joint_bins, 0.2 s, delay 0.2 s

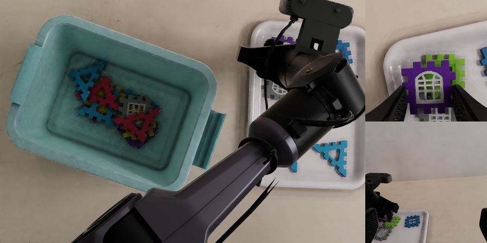R joints -3 -1 0 5 12 1, 188 -282 225, 99 11 -12, 9 -99 -12, 100. L joints -52 145 -127 15 62 -43, 400 -92 43, 33 -5 -94, -20 -98 -2, 44. Camera 264 103 729, 5 -6 -100, 3 -100 7

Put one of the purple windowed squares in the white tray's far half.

128 128 128 128 128 128 255 128 132 124 128 128 128 97
